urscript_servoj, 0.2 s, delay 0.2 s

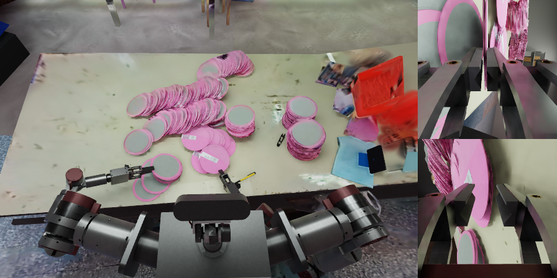R joints 86 -109 -108 -85 -46 25 125, 366 -53 45, 84 32 -44, -42 -14 -90, 26. L joints 86 65 -93 -75 -101 60 -1, 392 313 75, 36 -86 -35, 14 -32 94, 4. Camera -160 1 1267, 52 1 -85, -2 -100 -2
servoj([1.5067, -1.8972, -1.8898, -1.4825, -0.8027, 0.4406, 2.1868]) # right
rq_move(175) # right
servoj([1.5014, 1.1379, -1.6181, -1.3064, -1.7561, 1.0434, -0.0259]) # left
rq_move(241) # left

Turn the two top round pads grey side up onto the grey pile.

servoj([1.5303, -1.8908, -1.8972, -1.4617, -0.8217, 0.4443, 2.2177]) # right
rq_move(171) # right
servoj([1.4926, 1.1447, -1.6195, -1.2847, -1.7579, 1.0505, -0.0088]) # left
rq_move(203) # left
